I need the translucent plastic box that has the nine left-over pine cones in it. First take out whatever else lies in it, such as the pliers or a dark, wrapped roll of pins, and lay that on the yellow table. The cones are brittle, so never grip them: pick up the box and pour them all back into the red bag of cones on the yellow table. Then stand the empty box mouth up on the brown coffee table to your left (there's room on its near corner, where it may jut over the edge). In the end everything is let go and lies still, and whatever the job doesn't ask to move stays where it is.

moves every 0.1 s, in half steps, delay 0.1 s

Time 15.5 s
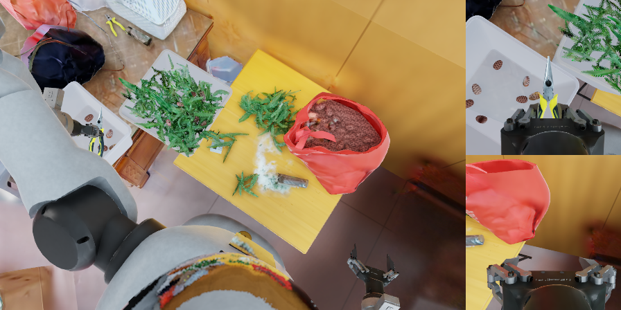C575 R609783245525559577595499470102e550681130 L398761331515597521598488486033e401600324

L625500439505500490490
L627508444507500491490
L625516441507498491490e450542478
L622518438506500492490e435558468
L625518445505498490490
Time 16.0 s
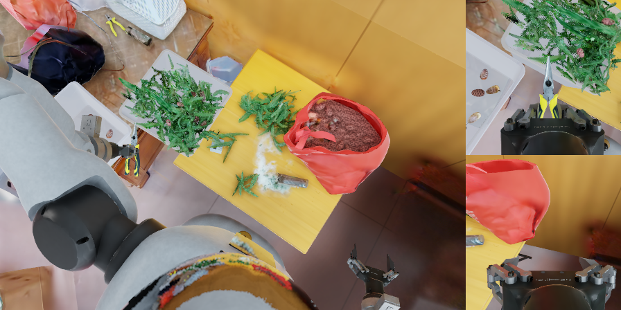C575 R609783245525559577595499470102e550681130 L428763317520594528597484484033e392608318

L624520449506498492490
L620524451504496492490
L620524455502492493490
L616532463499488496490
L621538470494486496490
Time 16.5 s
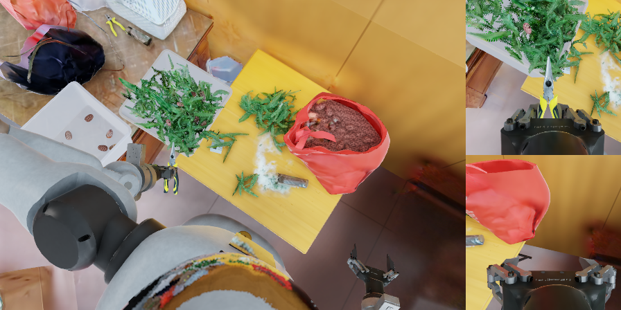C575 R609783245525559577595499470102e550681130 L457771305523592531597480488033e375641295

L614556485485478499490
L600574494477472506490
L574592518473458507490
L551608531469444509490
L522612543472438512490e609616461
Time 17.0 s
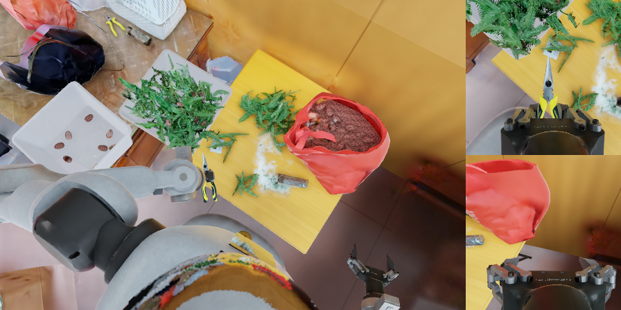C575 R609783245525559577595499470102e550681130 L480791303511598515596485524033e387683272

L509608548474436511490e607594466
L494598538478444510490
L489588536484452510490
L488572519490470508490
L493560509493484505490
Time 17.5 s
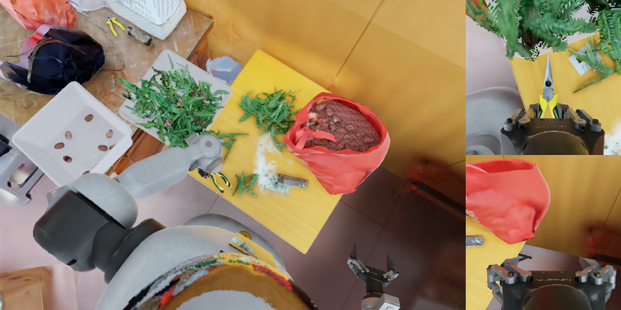C575 R609783245525559577595499470102e550681130 L481813312501600501577499564033e407701267

L494540502496494501490
L498526501
L500512500
L502504499
hold
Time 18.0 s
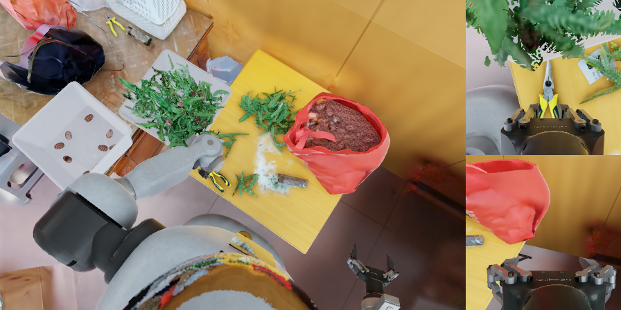C575 R609783245525559577595499470102e550681130 L480820312500600500575500567033e412703267

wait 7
L502500499500500500514
L502500499500500500511
L500500500500498500509
hold
hold
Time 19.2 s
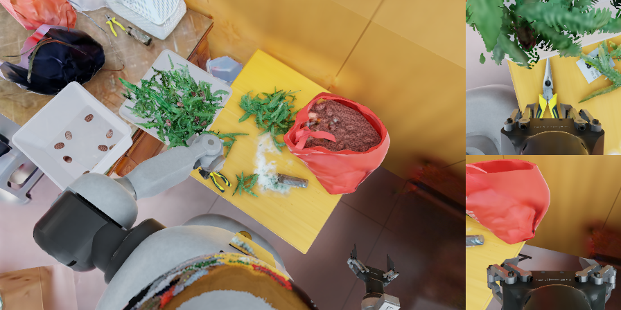C575 R609783245525559577595499470102e550681130 L481819313500600500575500567043e411703267

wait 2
L500486500
L500472500
L485442501507502495500
L469418496514500491500
L443414488526498482500
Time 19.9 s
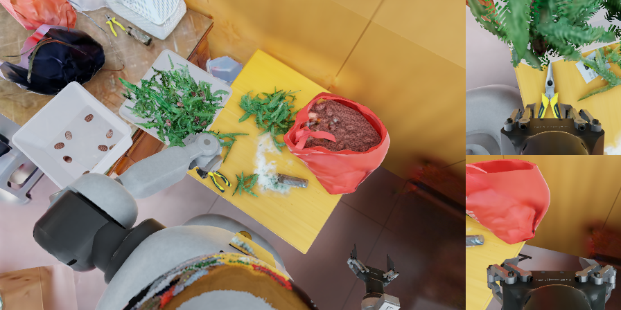C575 R609783245525559577595499470102e550681130 L476810312502600504574496567043e402697261

L427416486538496476500
L406428480542492481500
L411434483542488481500e416390383
L404442485540486486500e444396384
L391450486536482489500
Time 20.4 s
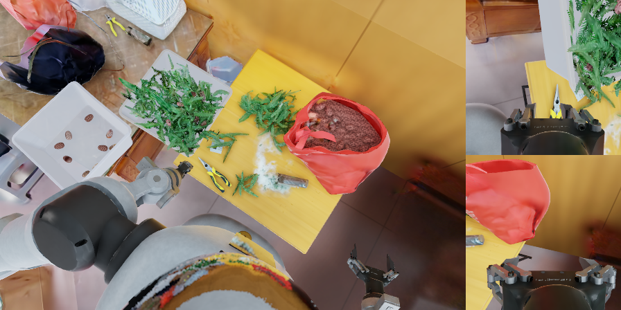C575 R609783245525559577595499470102e550681130 L455792309518589541564457564043e378672240

L383450488528486494500
L375452489517490500500
L377450495508494504500
L378450492501496504500
L380448496498498507500e481404483
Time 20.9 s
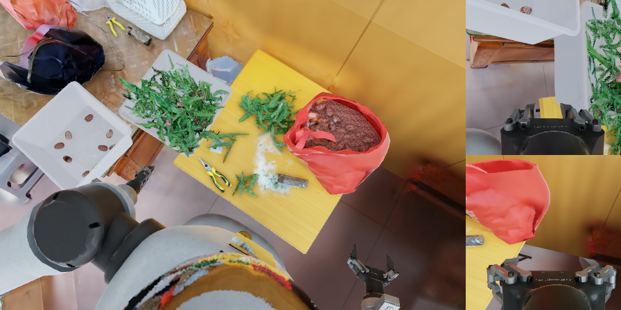C575 R609783245525559577595499470102e550681130 L424779307515582555557447563043e370647225

L380450496494498508500e486406486
L380452498493498509500
L376458497489500510500
L372466499489502510500
L367474501489502512500e508460480
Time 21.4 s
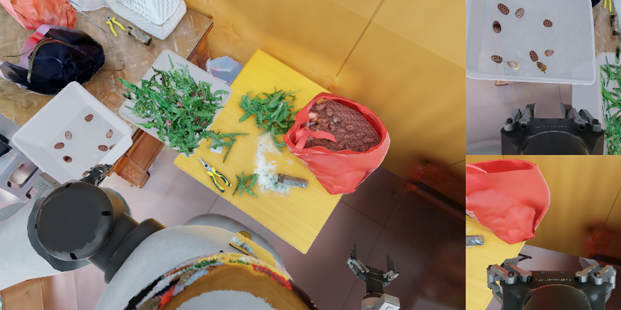C575 R609783245525559577595499470102e550681130 L393768306508587548560457568043e367626224

L364484500486500514500e511484473
L360488501486498514500
L361494503488498513500
L360502501486500515500e498520501
L374508502486500514500e502538493
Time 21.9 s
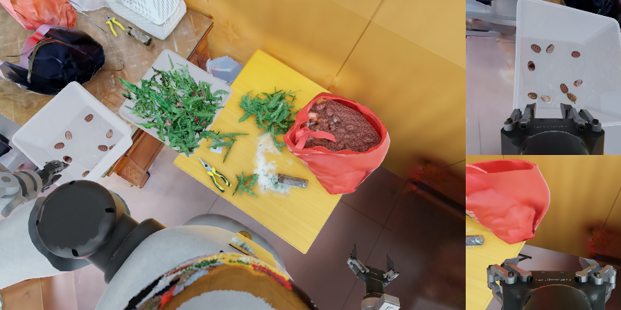C575 R609783245525559577595499470102e550681130 L360766305499593536565473572043e367621224

L388510506489498510500
L423508504493500509500
L454506502496500506500e501522497
L485504499e504520488
L495500504
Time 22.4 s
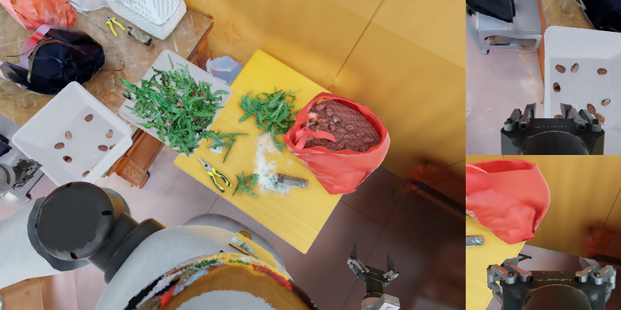C575 R609783245525559577595499470102e550681130 L343768305493595530565481573043e366627225

hold
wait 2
L499512504500500500507
L499524509500500500507
L498552518500500500505
L495572527
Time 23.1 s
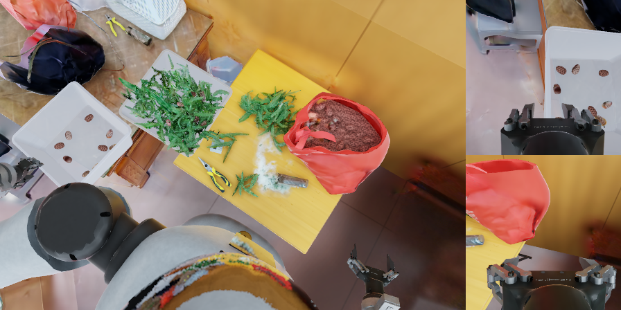C575 R609783245525559577595499470102e550681130 L343773307493595531565481574049e366633227

L494580530
L489580527
L488566521500498500500
L489552517
L491534510
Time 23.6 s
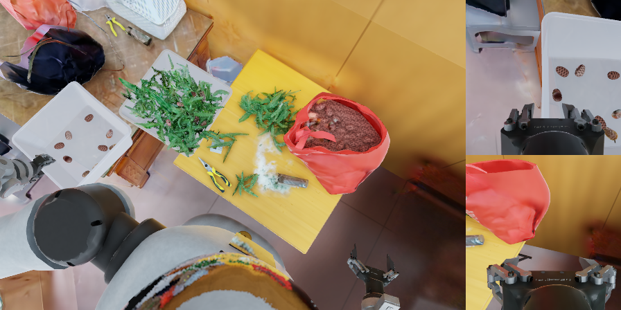C575 R609783245525559577595499470102e550681130 L342791314493595531564480574050e366647235

L496522508
L497510503
L500504500
hold
hold
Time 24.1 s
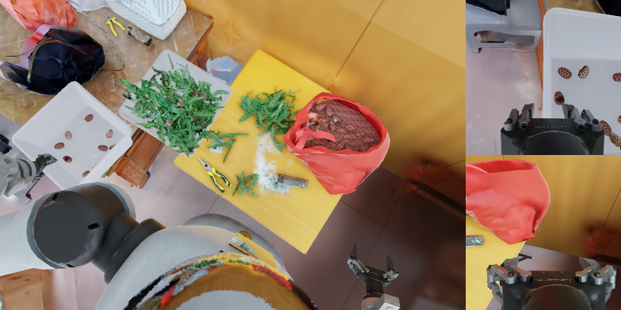C575 R609783245525559577595499470102e550681130 L341794315493595531564481574050e367651238

hold
L500500500501500502460
L500500500501500502460
L502500499500500500461
L499502498498500501480
L500500500500500500494
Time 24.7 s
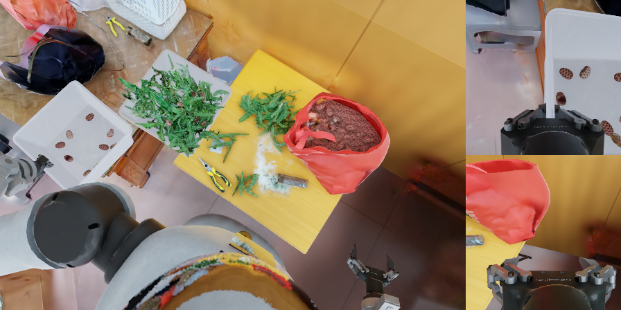C575 R609783245525559577595499470102e550681130 L341794315493595531565481574007e367650238

L498500501500498500493
L500500500500498500493
L500486500
L498472501
L499440503
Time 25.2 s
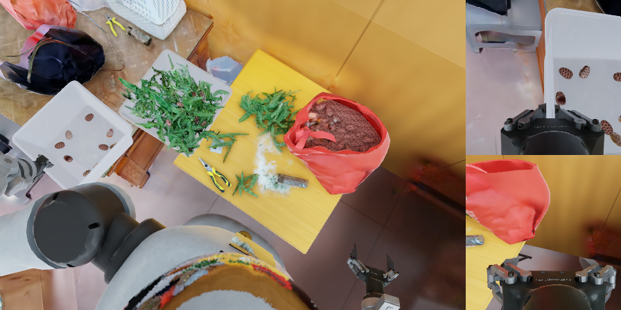C575 R609783245525559577595499470102e550681130 L341791314492595530564482575007e366648236

L505414507
L507422513
L511444513
L509472507
L505488507e498486505
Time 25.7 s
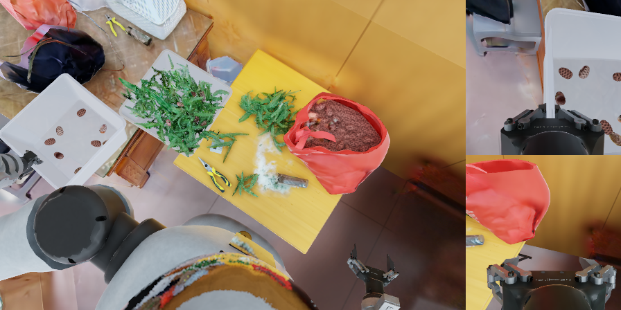C575 R609783245525559577595499470102e550681130 L341777314492595530564482575007e365638233

L504496505e496492508
L503496508
L505498509
L503498509
L503498508
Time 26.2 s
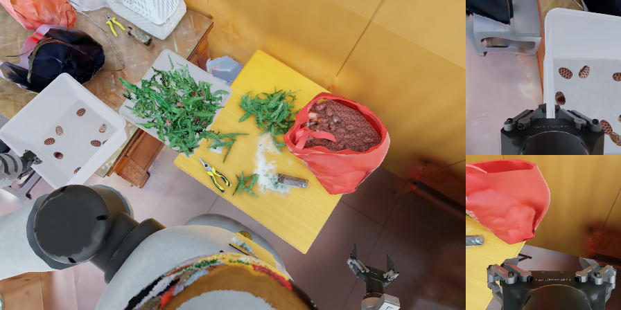C575 R609783245525559577595499470102e550681130 L341776314492595530564482575007e365636233

L502498506
hold
hold
hold
hold
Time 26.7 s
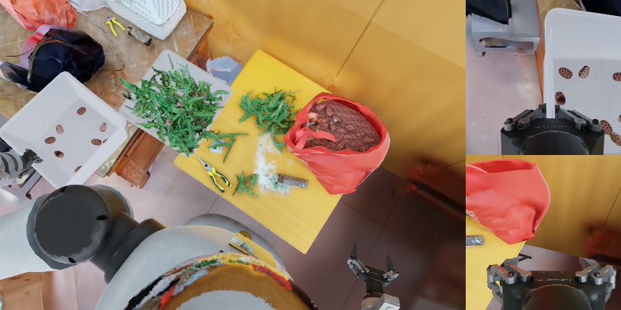C575 R609783245525559577595499470102e550681130 L341776315492595531564481575007e365634233

L498484501
L500470500
L501438497500502500493
L504412494498506501493
L508392497501516502493
L518384498503526501493e518436449
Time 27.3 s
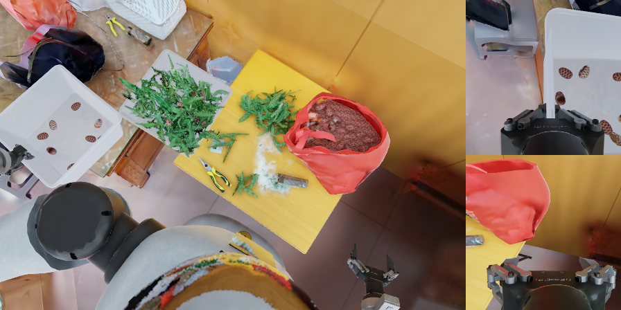C575 R609783245525559577595499470102e550681130 L342759316493595531568481571007e366624228

L532398499503532503493e523454445
L541410509506534504493
L562424520510536503493
L569430522512536504493e522480460
L582438528511536502493e521498458
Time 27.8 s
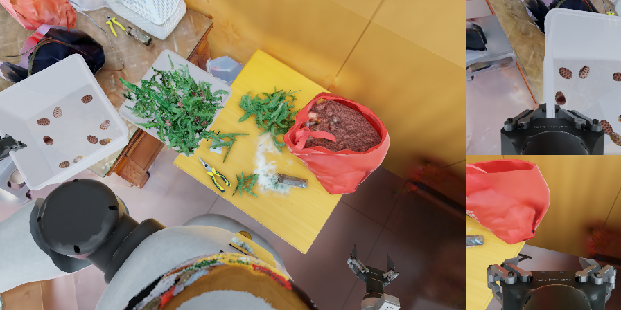C575 R609783245525559577595499470102e550681130 L353736318500593538587481545007e370613219

L591442536513534502493
L602446542517534500493
L606452541518534502493
L610456546518534502493e506524481
L615458548519534500493e504536486
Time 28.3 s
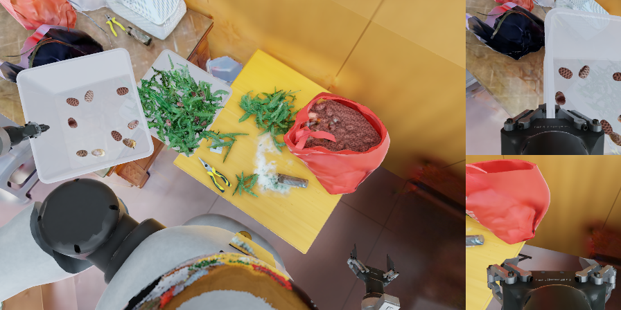C575 R609783245525559577595499470102e550681130 L377723329511587549597480513007e372612214

L619462553521532499493
L619464553520530502493
L623466554519532500493
L623466554521532499493e484542527
L621466553521532499493e482548532
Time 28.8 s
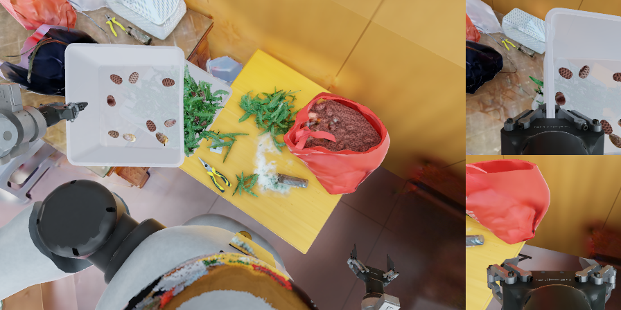C575 R609783245525559577595499470102e550681130 L407714343526577558596481481007e370620218

L622466552519530500493
L622466550519530500493
L620468551521532499493
L618470551519532500493
L617470550520530502493
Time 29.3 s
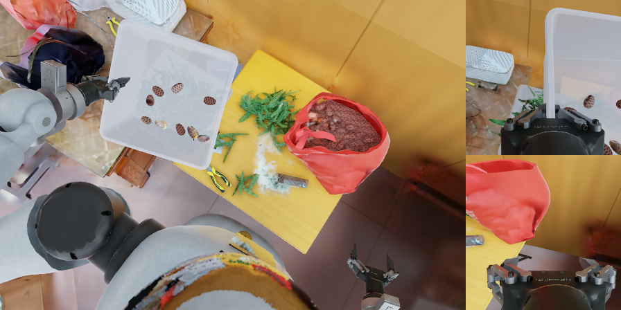C575 R609783245525559577595499470102e550681130 L438705357543566561587487452007e364628234

L619468547522530501493
L621472542519530500493
L620476540519528500493
L618476541520526502493
L620480534519524500493
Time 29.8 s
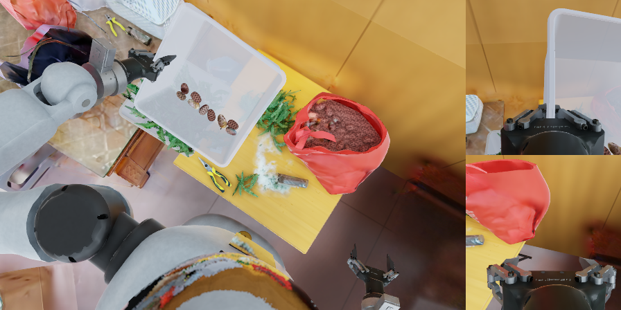C575 R609783245525559577595499470102e550681130 L469698368559556559571499430007e362632262

L621480531519524500493
L621486525519522500493
L623486524521520499493
L625492517519520500493
L626494513519520500493
